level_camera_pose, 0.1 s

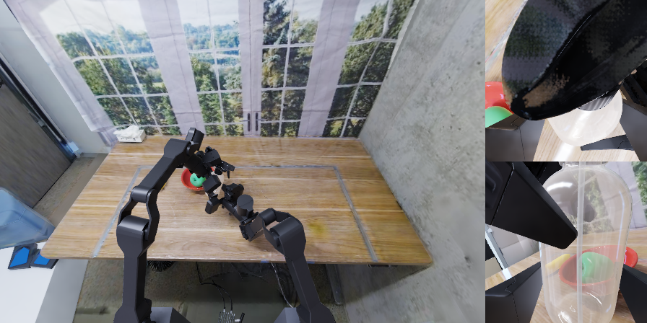R -117 679 525, -71 -8 70, 64 33 69, 58. L -109 634 535, 44 87 23, 45 0 -89, 57. Camera 797, 0 71 71, 100 0 0
R471670381429492570564533569058 L473658384544587523545500411057

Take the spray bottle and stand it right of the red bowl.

R471671381429492570565533569018 L473658384544587523545500411022
